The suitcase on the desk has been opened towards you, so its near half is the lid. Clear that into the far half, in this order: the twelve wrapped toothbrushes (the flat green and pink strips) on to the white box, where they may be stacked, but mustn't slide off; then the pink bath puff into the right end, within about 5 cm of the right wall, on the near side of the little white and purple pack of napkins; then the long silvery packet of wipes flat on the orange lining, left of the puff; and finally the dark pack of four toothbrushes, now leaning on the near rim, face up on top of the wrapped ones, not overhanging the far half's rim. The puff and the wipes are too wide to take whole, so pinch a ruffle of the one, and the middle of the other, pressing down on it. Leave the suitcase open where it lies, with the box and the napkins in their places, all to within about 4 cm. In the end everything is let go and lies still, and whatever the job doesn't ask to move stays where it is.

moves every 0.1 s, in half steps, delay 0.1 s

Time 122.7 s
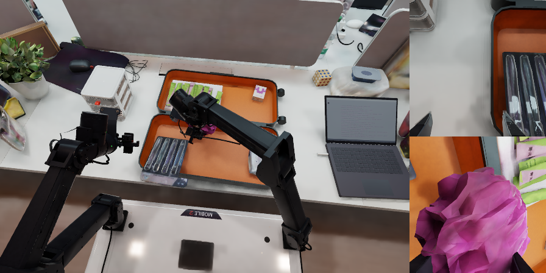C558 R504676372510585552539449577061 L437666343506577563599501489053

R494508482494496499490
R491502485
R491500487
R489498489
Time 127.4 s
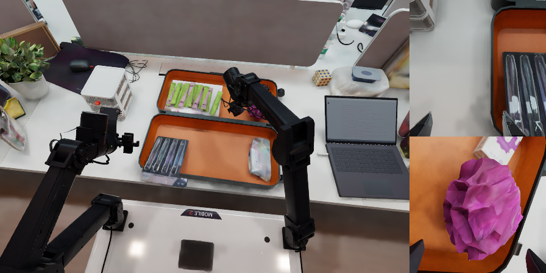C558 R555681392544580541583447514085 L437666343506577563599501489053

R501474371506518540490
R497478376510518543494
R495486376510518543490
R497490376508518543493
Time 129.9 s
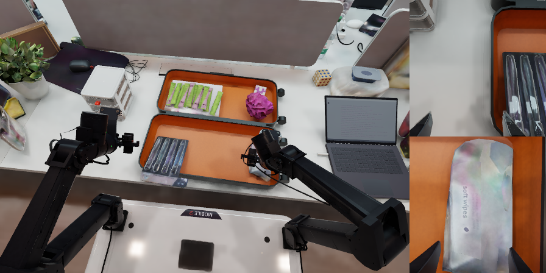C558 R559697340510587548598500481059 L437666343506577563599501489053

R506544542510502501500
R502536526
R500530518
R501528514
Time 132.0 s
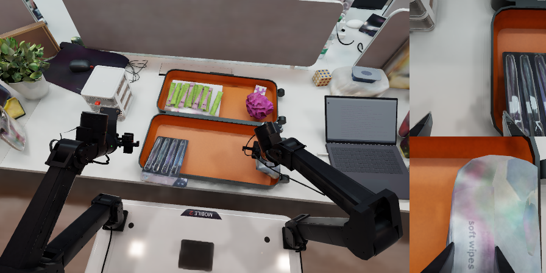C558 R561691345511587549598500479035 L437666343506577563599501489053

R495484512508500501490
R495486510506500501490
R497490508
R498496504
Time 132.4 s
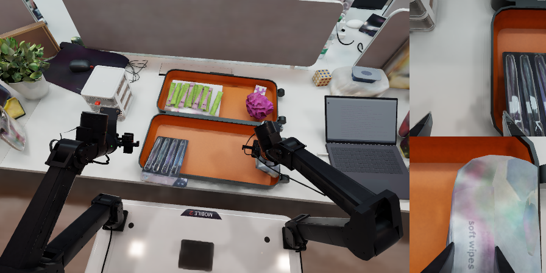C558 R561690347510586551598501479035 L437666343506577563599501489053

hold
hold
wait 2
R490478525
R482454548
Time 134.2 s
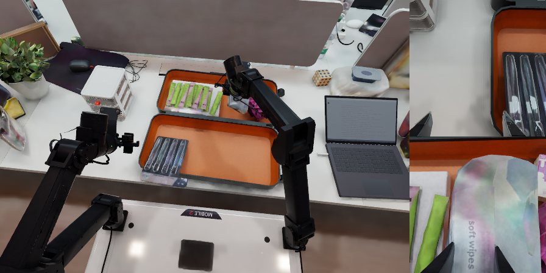C558 R536683413508580560598506480035 L437666343506577563599501489053

R480584548504496504490
R488574525492496499490
R495560507486498497490
R498554498486498497490
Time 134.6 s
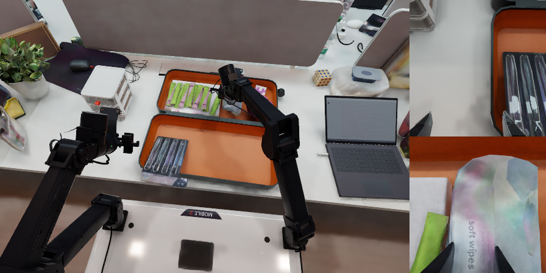C558 R534697420508580559598505480035 L437666343506577563599501489053

R499548494486498495490
R500540496484498495490
R500522496488498497515
R499510494492498499515
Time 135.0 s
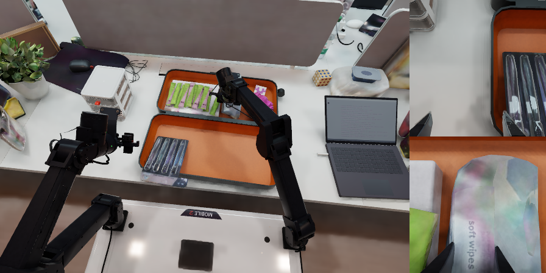C558 R534704420510584553598500480036 L437666343506577563599501489053

R499504494496498500513
R499506494
R499508494
R500502496
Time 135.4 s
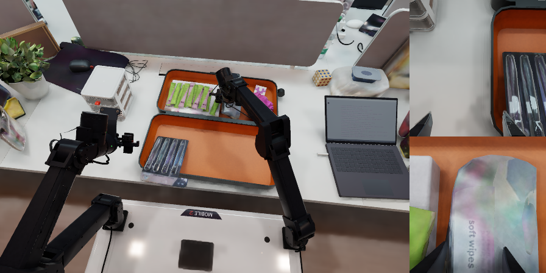C558 R534704419511584553598500480048 L437666343506577563599501489053

R500502496
R500504496
hold
hold
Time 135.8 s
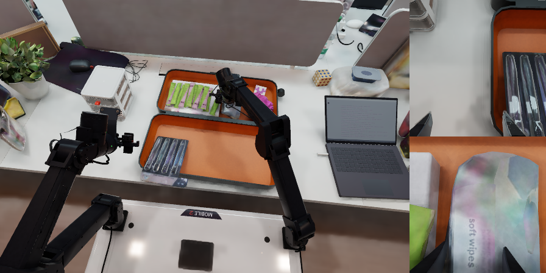C558 R534705419510585552598500481048 L437666343506577563599501489054

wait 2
R499466494 L517502492496484496500
R497432490 L535506483489468493500
R512408473502498502500 L544508476483446489500
R524404456 L546508472479432488500
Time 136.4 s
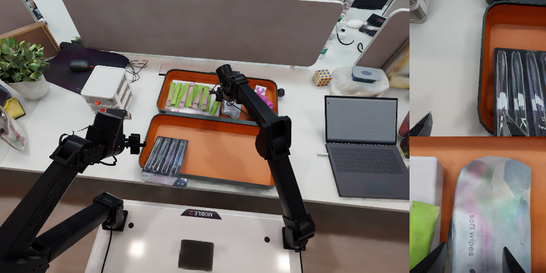C558 R535694415509585551598500482048 L446667340500583556600497505054

R550422429502494500500 L548510470479428486500
R569442414504492500500 L545510468481426486500
R576452407506490501500 L547510468481426486500
R576454411508490503500 L549508468481428488500
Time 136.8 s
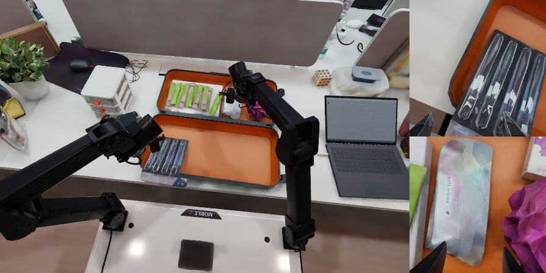C558 R549683396507586551599500486048 L457669335487591540589493546054

R576460409506488501500 L549508466481430488500
R576466407506488501500 L551510463479432488500
R578468407504488500500 L553512463477432488500
R578470407504488500500 L555510463477434488500
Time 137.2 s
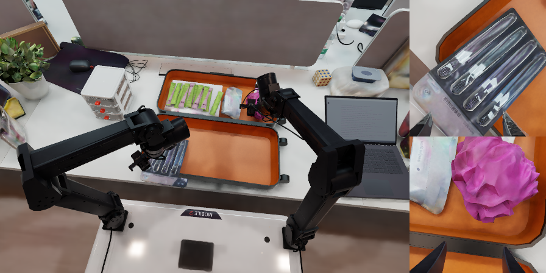C558 R563676379503585553600502491048 L468671330482596524567494574054

R578474405504488500500 L555510463477434488500
R580478401502488500500 L553510461477434488500
R579480399500488500500 L547508464479442490500
R579482397500486500500 L541506468481450494500
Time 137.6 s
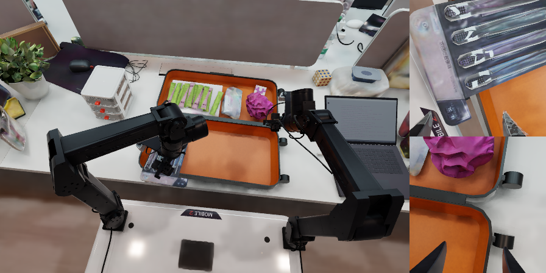C558 R579671359500583555600502497048 L479673325486599504533501594054

R577484395500486498500 L520502478488468497500
R575486395500484498500 L501500488492486501500
R562490410498486500500 L492496495496496502500
R552494425498486500500 L492496495
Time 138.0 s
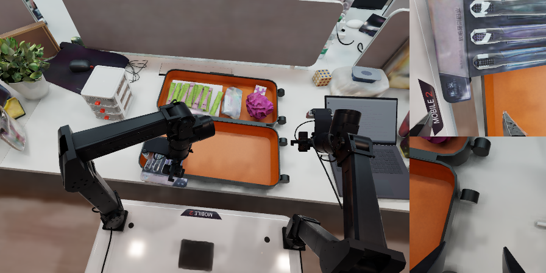C558 R595666340499582557600501501048 L483674323488599498521505598054

R523500460498488502500 L492498495
R503502488498490502500 L490498495
R494502503498494502500 L492498497
R498500504 L496498498
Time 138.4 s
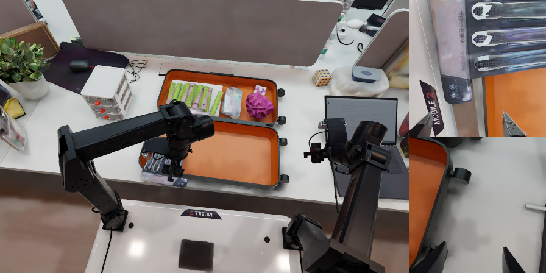C558 R598666334496583556600501505048 L482673322487599497521506598054

R499500506
R501500506
R500500504
hold
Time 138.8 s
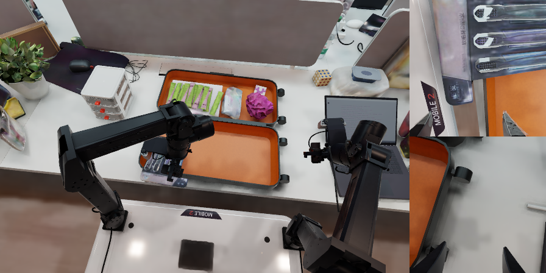C558 R598667334495583555600502506048 L482673322486599497521506598054

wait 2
L515526489484498503500
L530554477466498507500
L529574469459498510500
L523578468460500506500
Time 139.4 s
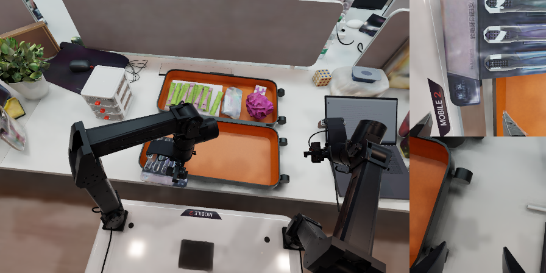C558 R598666335495583555600502506048 L485681319482597481518522596054

L508566473476500502500
L500556480490500499500
L497542488
L499534490
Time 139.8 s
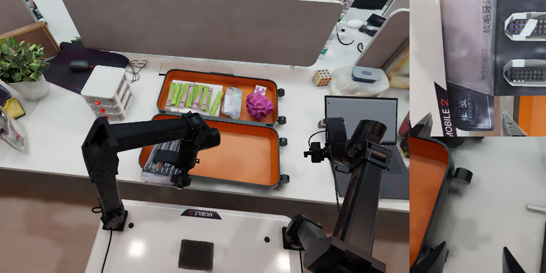C558 R598666335495583555600502506048 L485693315480594471516532593054

L501518494500502496460
L502508496498502498460
L502502498498502498460
L502502496498500498461
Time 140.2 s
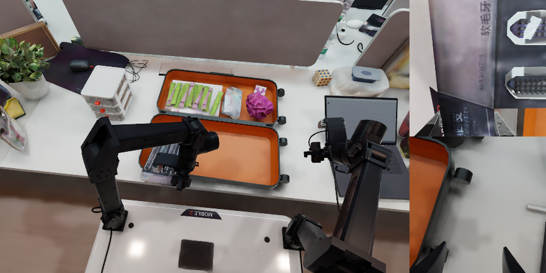C558 R598666335495583555600502506048 L485695315481594471517532593039

L502502496498500498461
L502502496498500498461
L502488498
L502476498
L502470502508500499490
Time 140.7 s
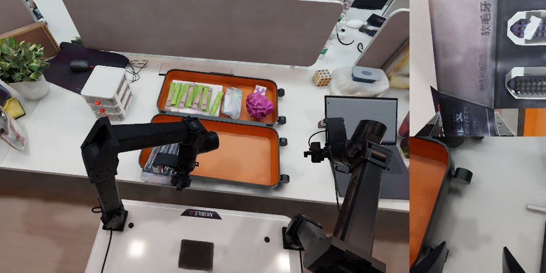C558 R598666335495583555600502506048 L486693314482594470517533593039

L495472508518502500490
L493468515528500500490
L494466523534498501490
L496470522532498501490
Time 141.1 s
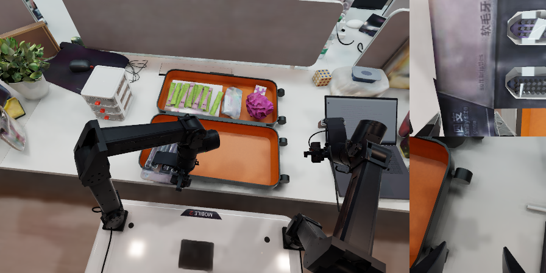C558 R598666335495583555600502506049 L486687315485598484519519596039

L494474521528498502490
L493484515518498502490
L495492510510500503490
L495498508506500503490
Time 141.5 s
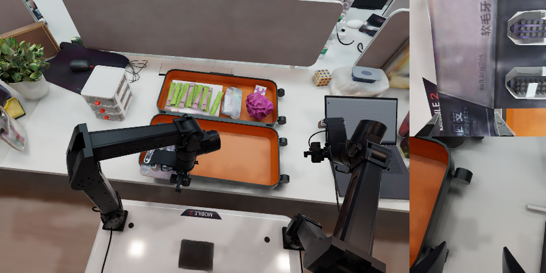C558 R598666335495583555600502506049 L486685317486599491519512597039

L495498508
L495498508
L495498508
L497498506
L498498502
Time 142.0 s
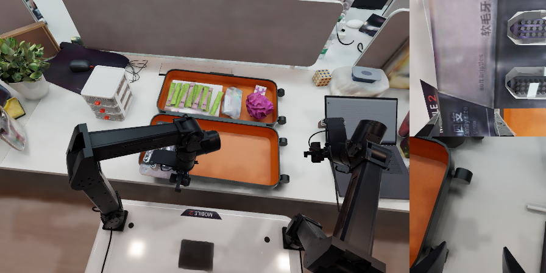C558 R598666335495583555600502506048 L486685317485599493519510598039

hold
hold
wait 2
L493498537500516498490
L486498571500534498490
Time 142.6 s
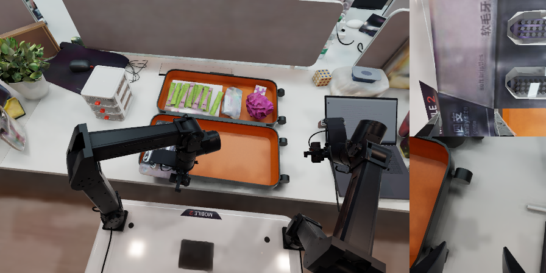C558 R598666335495583555600502506049 L485684319485599493521510597039

L478500610502554498490
L475502627502568498490
L476502637504574496490
L476504639504578496490
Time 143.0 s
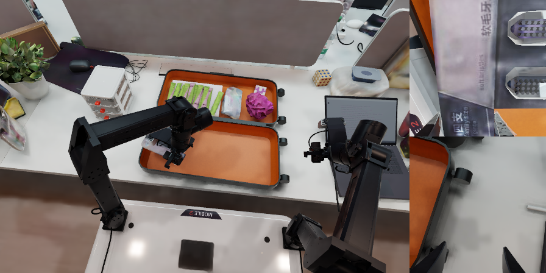C558 R598666335495583555600502506049 L480684341486599499551508585039

L476504639504578496490
L478504638504578496490
L478504640504578496490
L478504640504578496490
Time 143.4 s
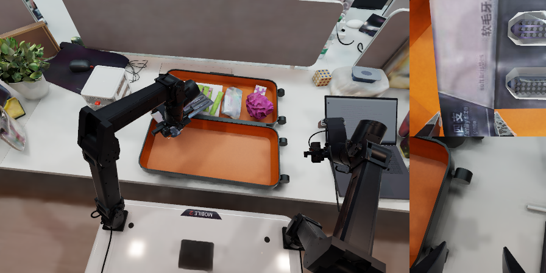C558 R598666335495583555600502506049 L475684367489599505583507555039

L480506640504576496490
L482508638503576494490
L482512634503576494490
L482514632501576494490
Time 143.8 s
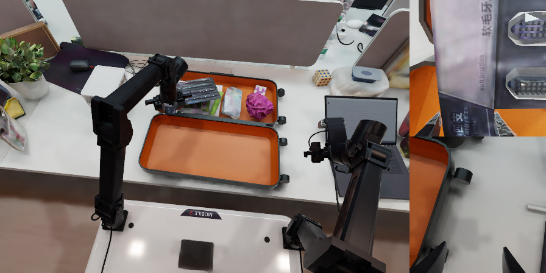C558 R598666335495583555600502506048 L469686397495599511599504509039

L489526601501564494490
L496538567499550492490
L507542532499530492490
L511544515501516492490
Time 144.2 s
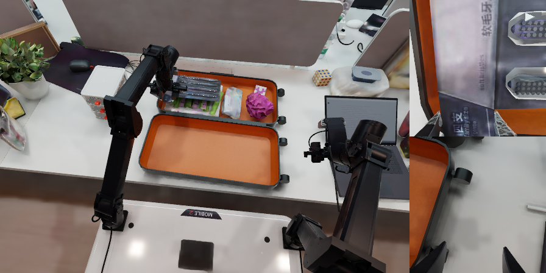C558 R598666335495583555600502506048 L466695407497600509599504484039

L513536511503506494490
L515520515507504491490
L511506511507502493514
L509500509506502495513
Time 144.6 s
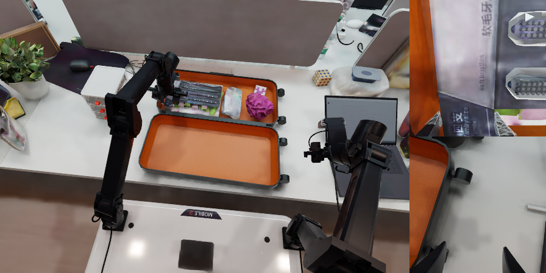C558 R598666335495583555600502506049 L467699408499599510598503483040

L507498507504502496512
L509496507504502496500
L509496507504502496500
L509496507504502496500
